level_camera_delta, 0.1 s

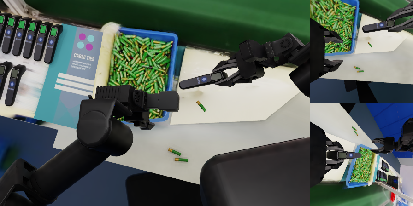R 194 792 264, -71 69 -13, -18 -1 98, 33. L -14 810 155, 34 94 1, -3 2 -100, 60. Camera 941, 0 97 23, 100 0 0

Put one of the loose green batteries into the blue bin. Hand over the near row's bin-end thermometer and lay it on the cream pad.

R535512507500501499467 L511515475501508505462
